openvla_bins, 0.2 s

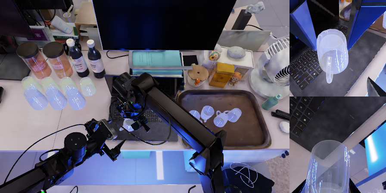R -60 95 737, -21 51 83, 64 72 -27, 43. L -107 131 722, 65 -34 68, 65 72 -26, 87. Camera 847, 2 -51 -86

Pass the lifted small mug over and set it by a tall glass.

128 128 128 128 128 128 0 139 123 139 135 140 124 255
